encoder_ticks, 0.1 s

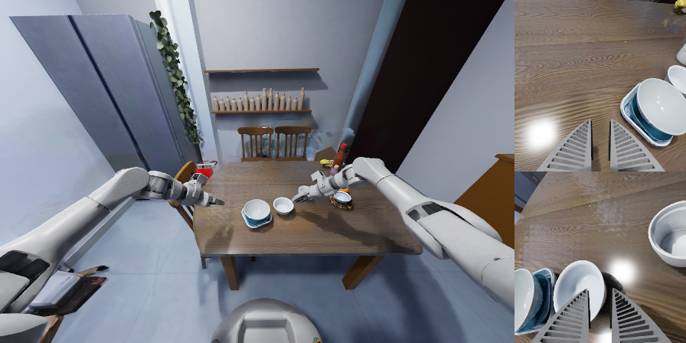R joints -8 -38 -28 -64 56 -71 21, 647 -193 83, 34 54 -77, 22 -84 -49, 29. L joints 30 60 17 -107 -86 64 11, 581 223 140, 50 -38 -78, -35 -91 22, 24. Base. Camera 51 27 689, 83 0 -56, -1 -100 -2
1960,1621,1729,1317,2688,1244,2286,29,2395,2733,2245,836,1074,2772,2168,24,0,0,2048

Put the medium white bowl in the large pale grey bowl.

1969,1617,1683,1337,2719,1273,2285,30,2395,2733,2245,836,1074,2772,2168,24,0,0,2048
